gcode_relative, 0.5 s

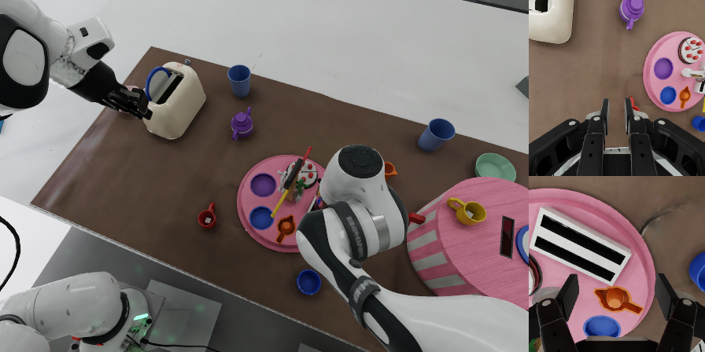R 418 -62 117, 3 0 -100, -94 -35 -3, 75. L 429 398 345, 25 -22 -94, 7 -97 24, 21. Camera 151 -4 859, 40 16 -90, 36 -93 -1

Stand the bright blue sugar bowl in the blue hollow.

T1 G91 G1 X-60.2 Y2.9 Z-4.7 A-9.6 B-3.1 C3.9 S85.6
T2 G91 G1 X0.0 Y0.0 Z0.0 A0.0 B0.0 C0.0 S20.1
